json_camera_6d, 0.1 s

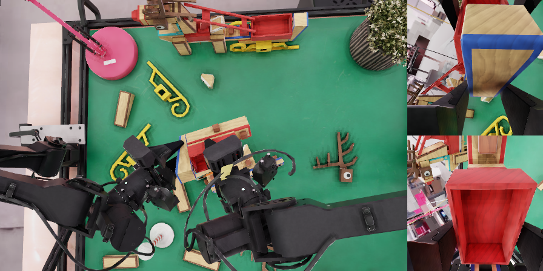R 16 35 598, -42 -59 69, 22 67 71, 52. L -47 30 623, 73 -61 32, 24 67 70, 31. Camera 822, -13 -5 -99
{"right": {"position": [0.016, 0.035, 0.598], "rotation": [0.879, -0.454, 0.150, 0.225, 0.669, 0.708], "gripper": 0.052}, "left": {"position": [-0.047, 0.030, 0.623], "rotation": [0.643, 0.434, -0.632, 0.242, 0.667, 0.704], "gripper": 0.031}}

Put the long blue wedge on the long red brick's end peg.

{"right": {"position": [0.016, 0.035, 0.598], "rotation": [0.879, -0.452, 0.152, 0.222, 0.670, 0.709], "gripper": 0.037}, "left": {"position": [-0.047, 0.030, 0.623], "rotation": [0.642, 0.434, -0.632, 0.242, 0.667, 0.705], "gripper": 0.019}}
